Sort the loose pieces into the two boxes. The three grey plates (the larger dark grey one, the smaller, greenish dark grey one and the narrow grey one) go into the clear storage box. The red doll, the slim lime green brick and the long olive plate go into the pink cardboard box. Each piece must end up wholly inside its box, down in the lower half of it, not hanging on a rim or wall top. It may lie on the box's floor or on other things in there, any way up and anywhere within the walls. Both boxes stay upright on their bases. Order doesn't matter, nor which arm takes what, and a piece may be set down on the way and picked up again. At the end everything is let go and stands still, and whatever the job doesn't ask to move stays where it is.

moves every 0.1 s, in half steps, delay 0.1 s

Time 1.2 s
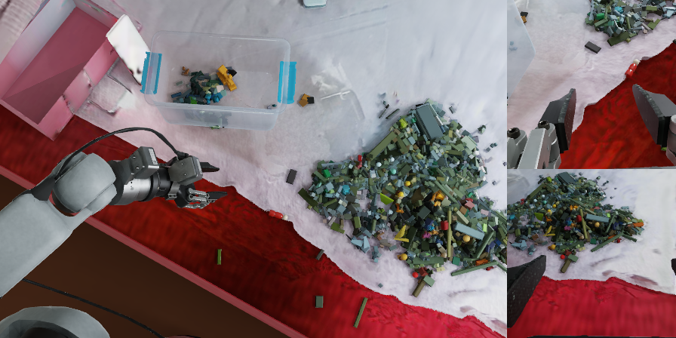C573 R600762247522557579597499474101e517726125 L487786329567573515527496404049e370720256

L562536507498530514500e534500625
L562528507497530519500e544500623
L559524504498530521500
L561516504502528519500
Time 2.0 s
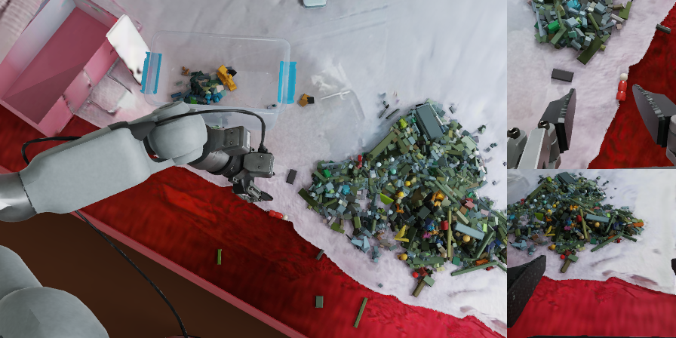C573 R600762247522557579597499474101e517726125 L510795328548587492489497401049e392714301

L551524512510532526500e611416621
L550532528511532524500
L539536544511526519500
L516528537506512513500
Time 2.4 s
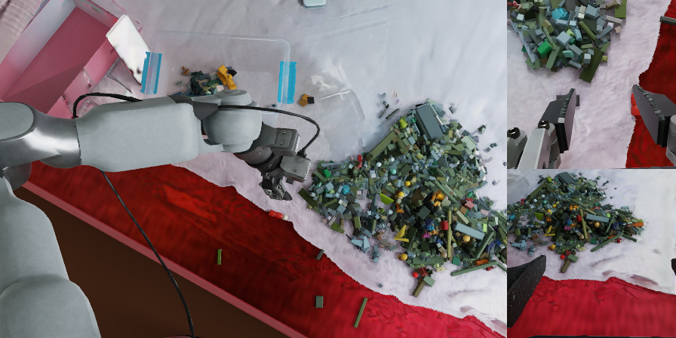C573 R600762247522557579597499474101e517726125 L520800332533594489468500405049e408704319

L507526530502504505500
L500530530
L497532528e520492511
L496526521e518488512
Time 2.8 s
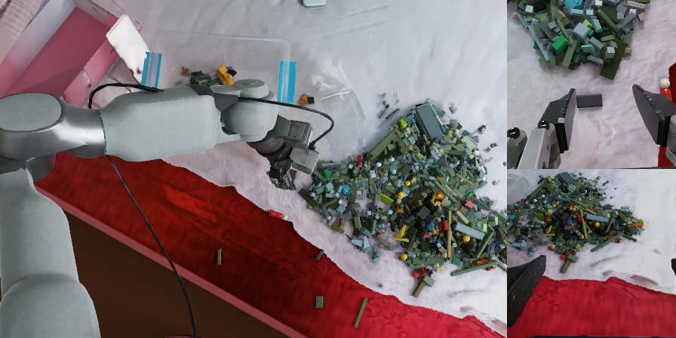C573 R600762247522557579597499474101e517726125 L521805337531594489467500406049e415704322

L495522518
L498518514
L499516507
L498516505
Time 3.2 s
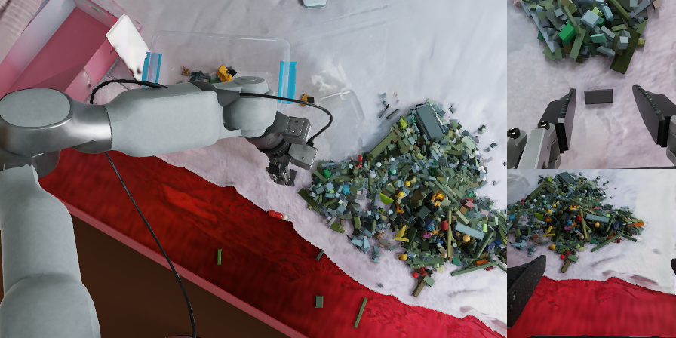C573 R600762247522557579597499474101e517726125 L521808340531595489467500406049e417703323

L497518503
L496518506e511492506
L497516503e512490508
L496508506
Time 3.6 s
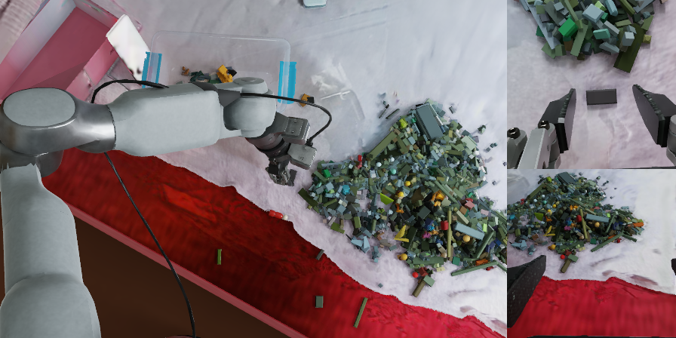C573 R600762247522557579597499474101e517726125 L521811341530595489467500406049e419703324

L499502503
hold
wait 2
L496504502
L493506503
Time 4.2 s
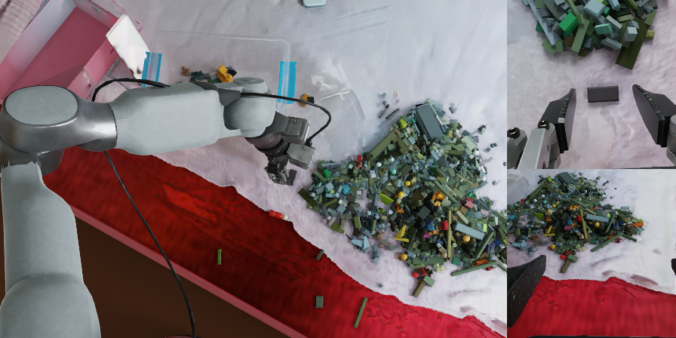C573 R600762247522557579597499474101e517726125 L521812341530595489466500406049e419702324

L489508505
L489512505
L490516502
L492518501e506494504
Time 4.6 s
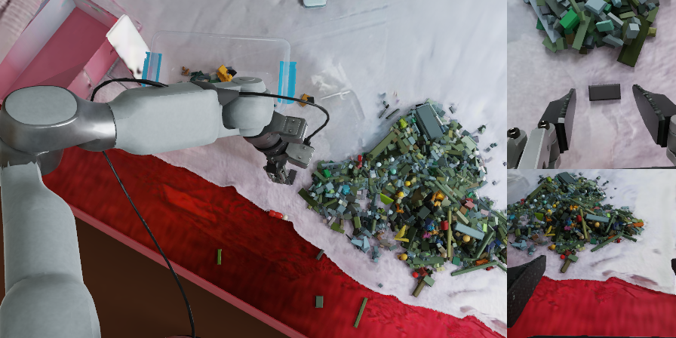C573 R600762247522557579597499474101e517726125 L520814342531595489467500406049e419702324

L494518501e509492505
L496516502
L499514503
L500512500
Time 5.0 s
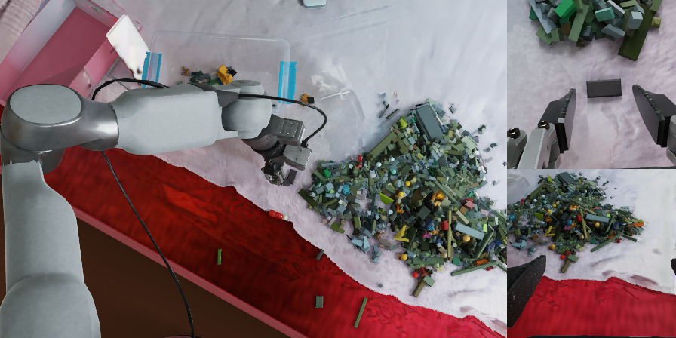C573 R600762247522557579597499474101e517726125 L519816342530595489466500406049e420702324

L497512497
L497510497
L498510496
L499510498e509492505
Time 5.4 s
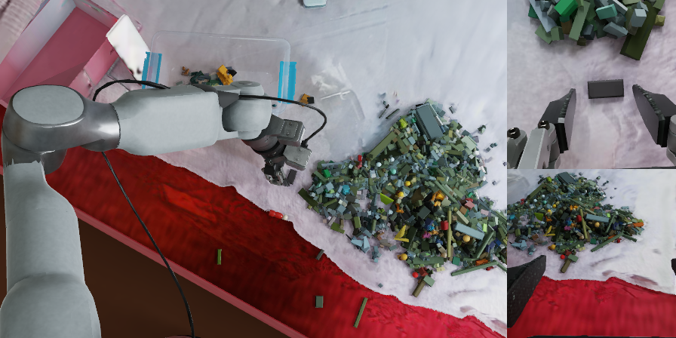C573 R600762247522557579597499474101e517726125 L519817342530595489467500406049e421702325

L498512496e510490507
L496510502
L495510502
L500500500
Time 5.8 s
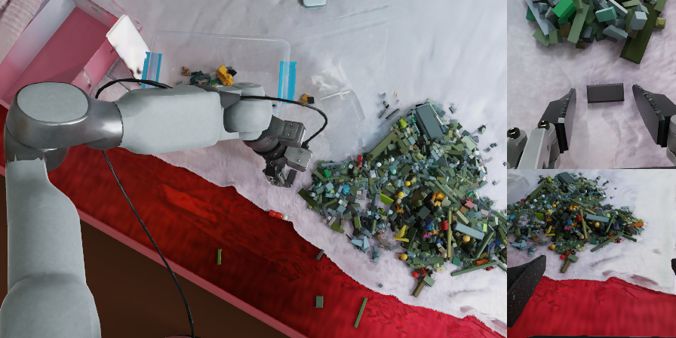C573 R600762247522557579597499474101e517726125 L520818342531594489466500406049e422701325

L500500500500500500500
hold
hold
L498504501500500500460
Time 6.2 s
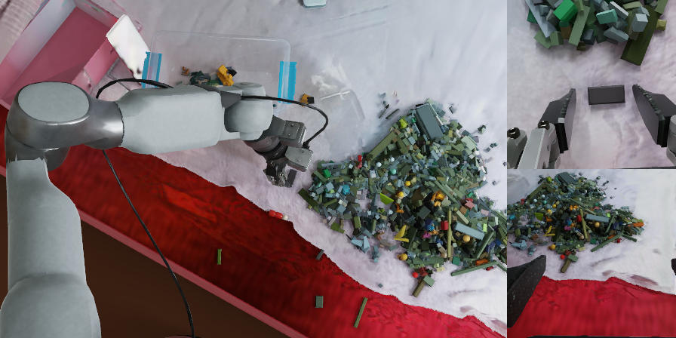C573 R600762247522557579597499474101e517726125 L520818342531594489466500406049e422701325

L498506501500500500460
L496506502500500500462
L496506500501500502471
L496506500501500502471
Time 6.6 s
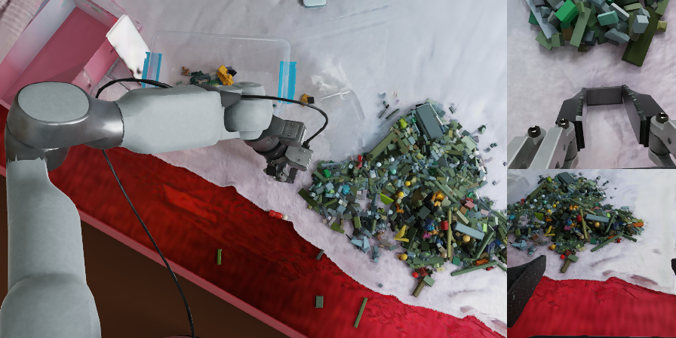C573 R600762247522557579597499474101e517726125 L521818342532594489466500406030e422701325

L496506500501500502471
L496506500
L496506500
L496506500
L496506500
L495488498
L495470498
L497440497503498497490
L498418496504498494490
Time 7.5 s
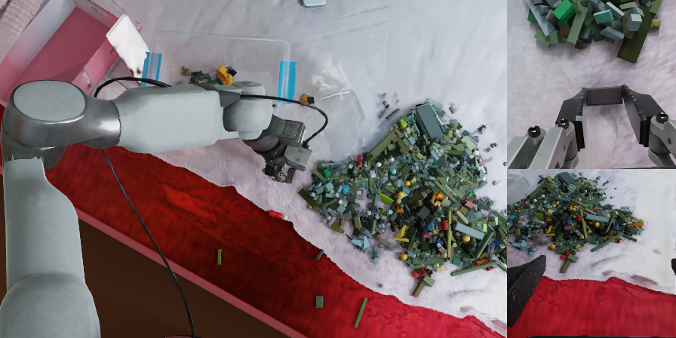C573 R600762247522557579597499474101e517726125 L519813341531595490467501406030e418698325

L500394489505498491490
L501378487506498489490
L490374502505498487490
L478380521502496486490
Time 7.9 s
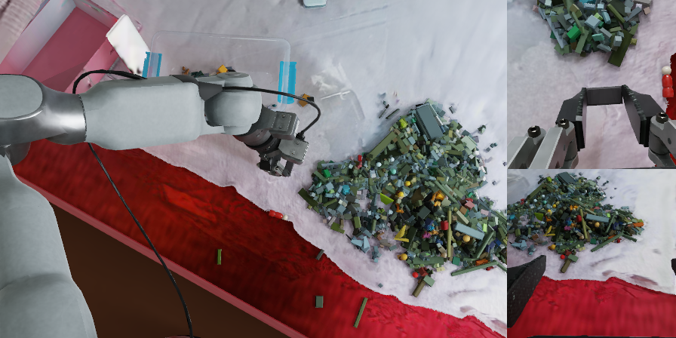C573 R600762247522557579597499474101e517726125 L517792340537593493469505405030e408690323

L467404548497494488490
L461426561493494490490
L462446567494494492490
L463456565495494494490
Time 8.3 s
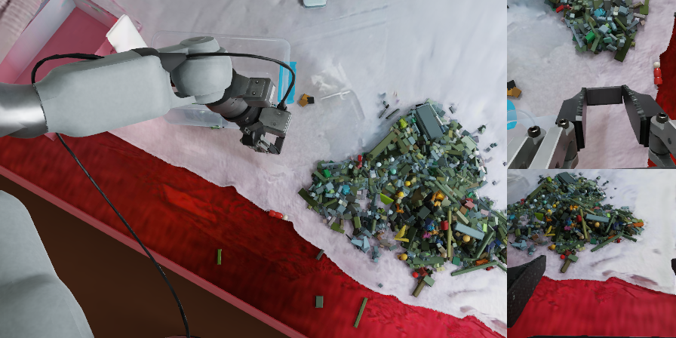C573 R600762247522557579597499474101e517726125 L510777349543590491473503404030e399684319

L465462559495494494490
L465464564495492494490
L465474568498490495490
L466482572498490495490
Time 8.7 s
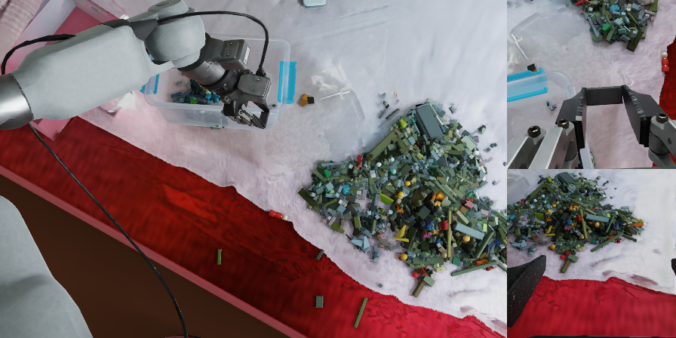C573 R600762247522557579597499474101e517726125 L503771360547588489477501403030e396682318

L467496569498490495490
L468506571498488496490
L472518565498488496490
L475524562498488496490
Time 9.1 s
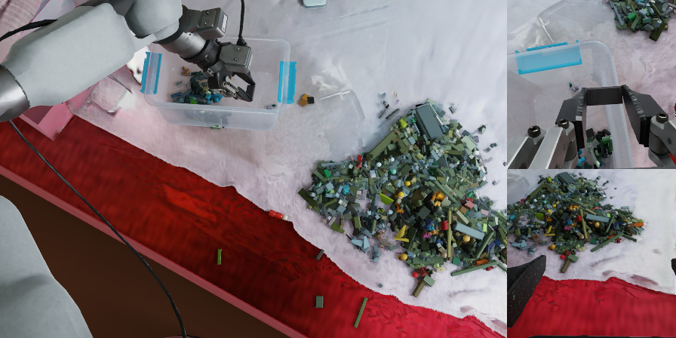C573 R600762247522557579597499474101e517726125 L497772374550586492484500401030e397682319

L477532561498488496490
L480538559498488496490
L491552548499490498490
L499560538500492500490
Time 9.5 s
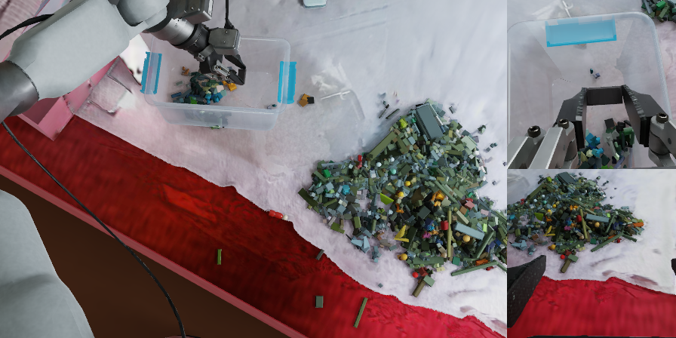C573 R600762247522557579597499474101e517726125 L493779385553585495491500400030e401686320

L514566518e535546509
L520570506e533548505
L526570499
L526566499
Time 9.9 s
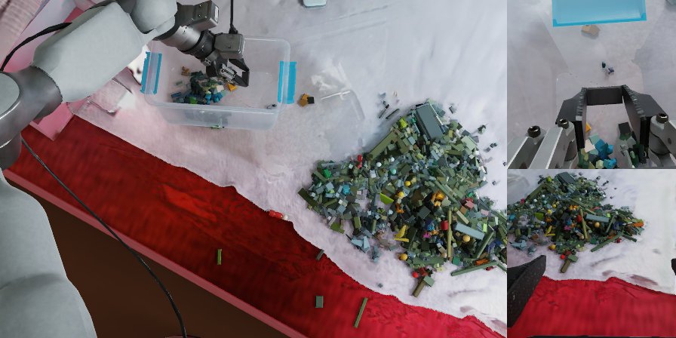C573 R600762247522557579597499474101e517726125 L497792387553585496493500400030e408694322

L526566499
L525566498
L514542496
L510538498
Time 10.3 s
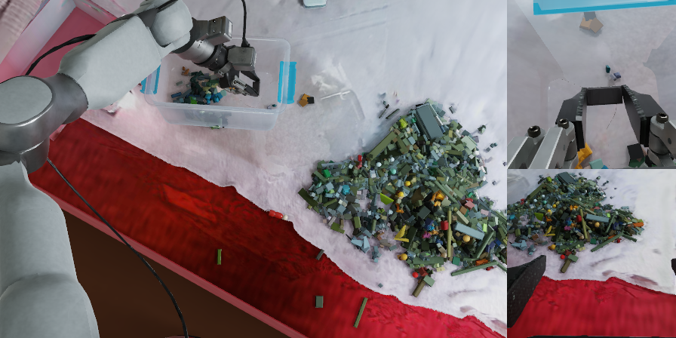C573 R600762247522557579597499474101e517726125 L502803386553585496492500400030e415700323

L512536501
L515542495
L509530496
L505524498
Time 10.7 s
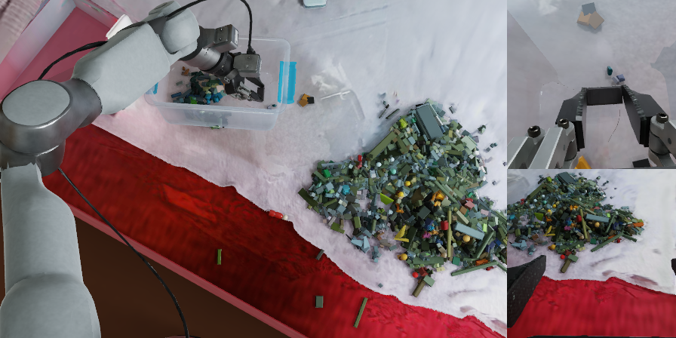C573 R600762247522557579597499474101e517726125 L504810387553585496493500400030e419703323

L506520499e511522495
L507520497e511522495
L510516498
L506514499
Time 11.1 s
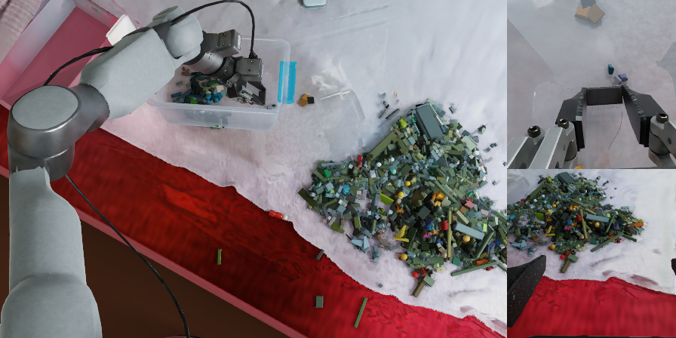C573 R600762247522557579597499474101e517726125 L505813387553585496493500400030e422706323

L506512499
L506512499
L506510499
L504506498499500498514
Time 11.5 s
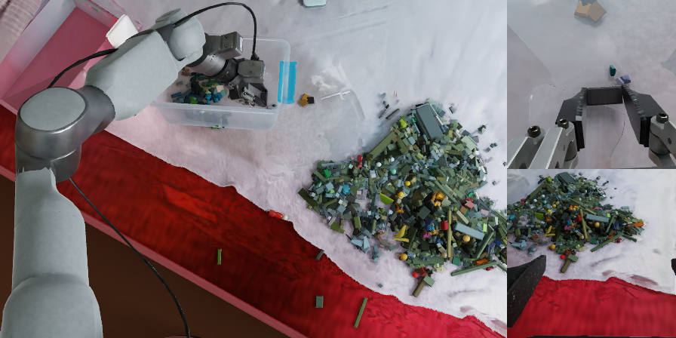C573 R600762247522557579597499474101e517726125 L506815387553585496493500400030e423708323

L500504500499500498513
L500502500500500500511
hold
L505500496
